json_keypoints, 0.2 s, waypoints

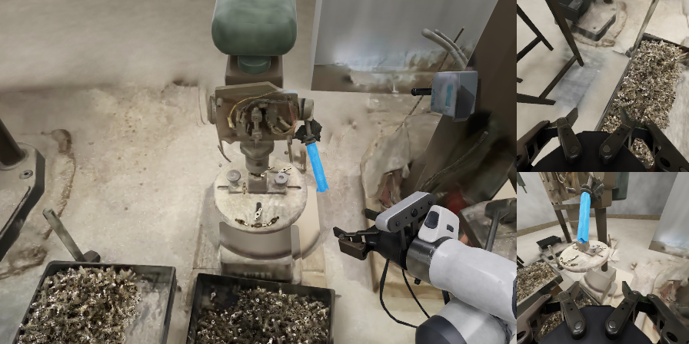R 356 -373 557, 84 17 -51, 17 -98 -4, 87. L 342 535 372, 45 -1 -89, 3 -100 2, 88. Camera 15 -9 1259, 60 -26 -76, -40 -92 0
{"right": {"points": [254.9, -393.8, 618.5, 346.9, -320.5, 559.8, 365.4, -426.0, 555.1]}, "left": {"points": [288.0, 535.2, 479.4, 343.8, 480.6, 373.5, 340.6, 588.4, 371.1]}}

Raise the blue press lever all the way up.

{"right": {"points": [239.8, -395.8, 642.4, 334.8, -315.3, 600.1, 361.4, -419.8, 598.4]}}
